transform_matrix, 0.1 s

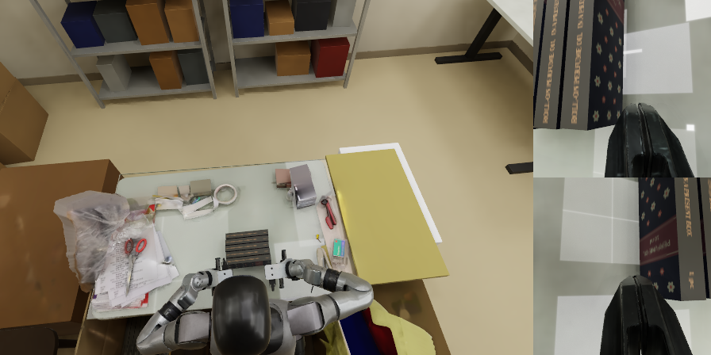R 202 -67 51, 26 60 -76, 94 1 34, 0. L 201 79 46, 28 -59 -76, -94 -1 -34, 0. Camera -89 -46 1124, 54 -4 -84, -9 -100 -2
right matrix: -0.214 0.941 0.263 0.202 0.800 0.014 0.599 -0.067 0.560 0.339 -0.756 0.051; gripper: 0.000
left matrix: -0.195 -0.939 0.284 0.201 -0.808 -0.010 -0.589 0.079 0.556 -0.344 -0.757 0.046; gripper: 0.000

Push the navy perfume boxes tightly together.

right matrix: -0.213 0.941 0.264 0.189 0.798 0.011 0.603 -0.084 0.564 0.338 -0.753 0.088; gripper: 0.020
left matrix: -0.189 -0.942 0.277 0.187 -0.799 -0.017 -0.601 0.096 0.571 -0.335 -0.750 0.084; gripper: 0.020
